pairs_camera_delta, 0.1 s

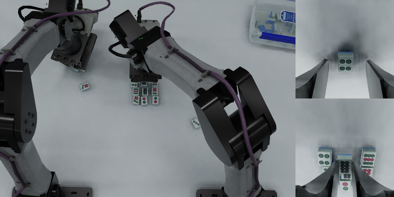R -10 -55 890, -2 2 100, 100 2 1, 16. L -200 -97 921, 10 9 99, 93 34 -13, 45. Camera 860, -1 -32 -95

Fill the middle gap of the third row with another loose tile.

R: position x=-1 y=+1 z=+7 rotation rx=-0.3 ry=+0.3 rz=-0.1 grip=-7 | L: position x=+0 y=-3 z=+0 rotation rx=+0.7 ry=-0.3 rz=+0.7 grip=+1
